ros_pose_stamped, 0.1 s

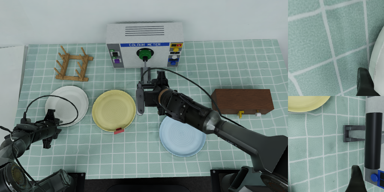R 311 -28 179, 59 25 -76, 79 0 61, 39. L 218 356 34, 39 -7 -92, 91 -16 39, 27. Camera 3 -5 858, 38 2 -92, 0 -100 -2
right_pose: {position: {x: 0.3110, y: -0.0278, z: 0.1791}, orientation: {x: 0.633, y: 0.693, z: 0.313, w: 0.142}}
right_gripper: {position: 0.0389}
left_pose: {position: {x: 0.2184, y: 0.3560, z: 0.0341}, orientation: {x: 0.750, y: 0.631, z: 0.128, w: 0.153}}
left_gripper: {position: 0.0271}

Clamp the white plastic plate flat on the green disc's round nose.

right_pose: {position: {x: 0.3109, y: -0.0280, z: 0.1790}, orientation: {x: 0.634, y: 0.693, z: 0.313, w: 0.142}}
right_gripper: {position: 0.0400}
left_pose: {position: {x: 0.2201, y: 0.3541, z: 0.0256}, orientation: {x: 0.750, y: 0.631, z: 0.126, w: 0.152}}
left_gripper: {position: 0.0281}
